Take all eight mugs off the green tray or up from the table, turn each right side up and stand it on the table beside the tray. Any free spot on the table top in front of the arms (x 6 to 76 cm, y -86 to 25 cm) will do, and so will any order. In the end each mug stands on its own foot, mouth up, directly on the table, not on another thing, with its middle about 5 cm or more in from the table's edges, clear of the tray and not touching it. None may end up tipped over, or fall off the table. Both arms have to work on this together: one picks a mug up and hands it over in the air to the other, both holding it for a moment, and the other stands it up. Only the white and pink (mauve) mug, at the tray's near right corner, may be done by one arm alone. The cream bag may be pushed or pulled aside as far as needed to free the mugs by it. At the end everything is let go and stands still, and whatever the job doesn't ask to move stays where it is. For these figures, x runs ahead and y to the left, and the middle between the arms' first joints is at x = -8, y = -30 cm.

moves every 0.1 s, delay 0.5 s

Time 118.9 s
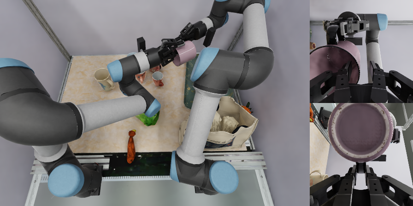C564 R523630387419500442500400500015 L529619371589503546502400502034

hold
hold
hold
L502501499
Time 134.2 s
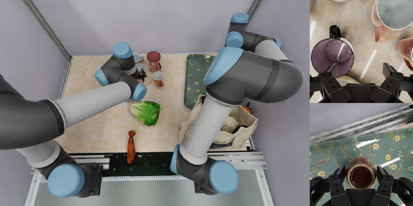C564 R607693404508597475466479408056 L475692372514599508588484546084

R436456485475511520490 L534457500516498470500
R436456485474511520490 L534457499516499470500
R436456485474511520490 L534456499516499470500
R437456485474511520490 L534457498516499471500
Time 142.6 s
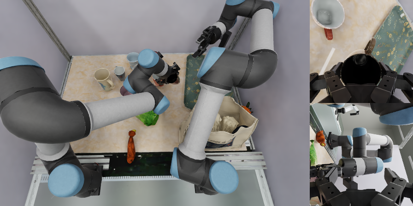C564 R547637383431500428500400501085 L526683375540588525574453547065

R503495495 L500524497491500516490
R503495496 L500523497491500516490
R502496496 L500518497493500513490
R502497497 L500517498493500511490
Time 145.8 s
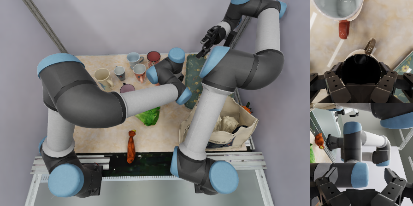C564 R550634379431500428500400501085 L527707373501600501584499553065

L498505499
L498505499
L498505498
L498505498
L498505498
L498505498499500502520
L498504498499500502520
L498504498499500502520
L498504498499500501520
L498485498499500501519
L498464499
L499464499
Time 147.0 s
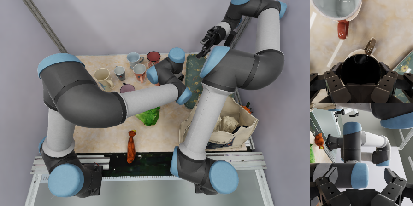C564 R550634379431500428500400500085 L527707373501600501584499554065

L499469500
L500479500
L500486500
L500491501
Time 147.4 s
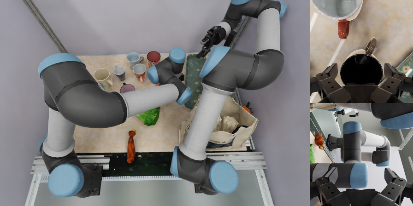C564 R550634379431500428500400500085 L526706373499600500584501554085

L500493501
L500494501
L500496501
L500498501
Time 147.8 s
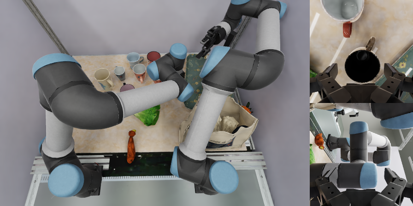C564 R550634379431500428500400500085 L526701373499600499584501554085

hold
hold
hold
hold
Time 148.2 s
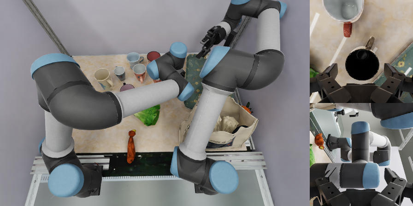C564 R550634379431500428500400500085 L526699373500600500584501553085

hold
hold
hold
hold
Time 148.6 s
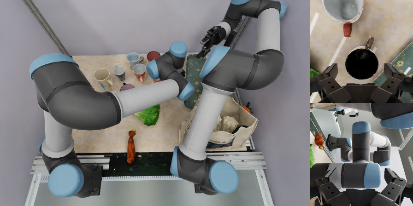C564 R550634379431500428500400500085 L526699373500600500585500553085

hold
hold
hold
hold
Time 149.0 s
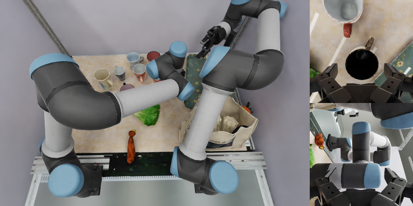C564 R550634379431500428500400500085 L526699373500600500584500553085

hold
hold
hold
hold
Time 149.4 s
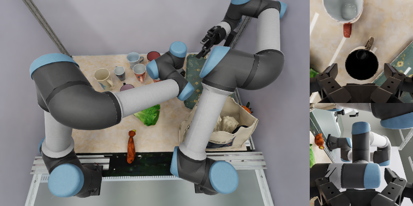C564 R550634379431500428500400500085 L526699373500600500584500553085

done
